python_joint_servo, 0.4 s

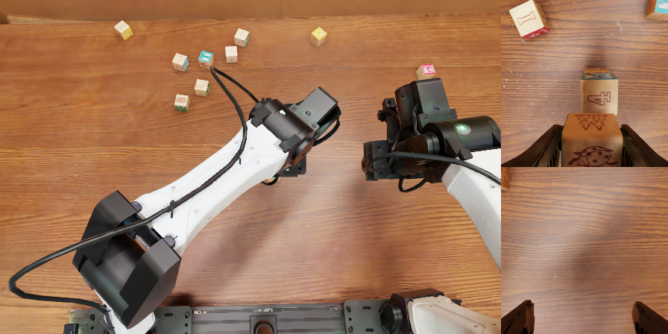R joints 6 80 62 -60 1 6, 283 -226 154, 24 -1 -97, 1 -100 1, 63. L joints -46 111 91 -63 -10 -45, 300 -20 131, 21 1 -98, -2 -100 -1, 30. Camera 66 34 790, 32 -1 -95, -3 -100 0
right.servo_j([0.100, 1.392, 1.089, -1.055, 0.021, 0.101])
right.gripper.move(0.063)
left.servo_j([-0.796, 1.940, 1.595, -1.094, -0.169, -0.780])
left.gripper.move(0.030)

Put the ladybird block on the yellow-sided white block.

right.gripper.move(0.064)
left.servo_j([-0.797, 1.942, 1.633, -1.112, -0.193, -0.801])
left.gripper.move(0.019)
